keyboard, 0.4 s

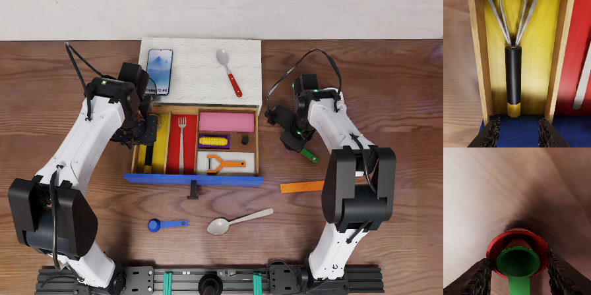R 217 834 305, 0 100 -1, 63 1 78, 39. L -202 747 275, 0 100 -1, 100 0 -2, 27. Camera 866, 1 95 32, 100 -1 0

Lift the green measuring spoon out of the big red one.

R> r5 w1 i1 x39 L> x1
